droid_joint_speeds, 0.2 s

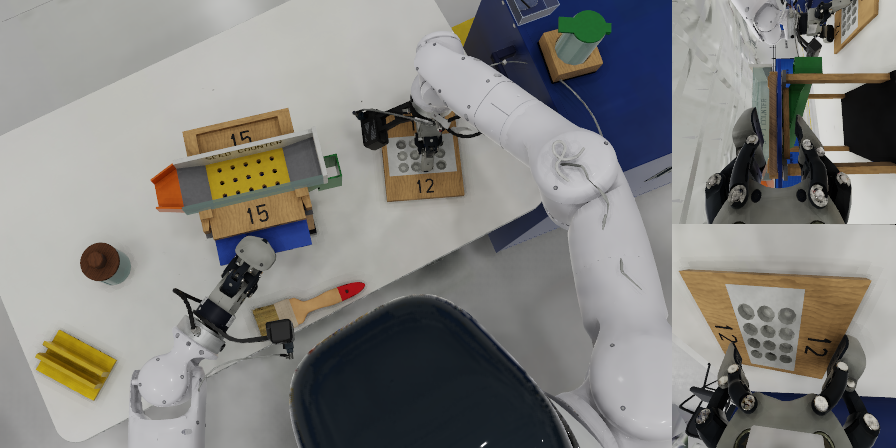R joints -8 -60 -13 -35 -20 -54 48, 475 -334 16, -13 11 -99, 89 -42 -17, 116. L joints 70 -59 -59 -94 150 8 37, 413 25 214, 41 -91 -1, -1 0 -100, 40. Camera 195 26 1299, 17 -11 -98, -52 -85 0

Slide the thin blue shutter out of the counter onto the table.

[0.00, 0.01, 0.00, -0.02, 0.00, 0.01, 0.01, 0.00, 0.00, 0.00, 0.00, 0.00, 0.00, 0.00, 0.00, 0.66]
